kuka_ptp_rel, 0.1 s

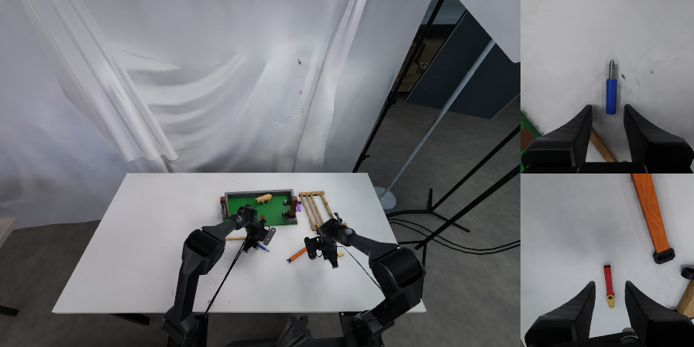R joints 22 98 -49 -12 50 -66, 256 -231 58, 2 -17 -99, 99 11 0, 33. L joints -34 123 -80 -13 52 99, 323 56 18, -8 -16 -98, -85 53 -2, 36. Camera -99 50 967, 66 -1 -75, -2 -100 -1

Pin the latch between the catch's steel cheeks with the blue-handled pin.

R: GRIP(33.7)
L: GRIP(36.5)
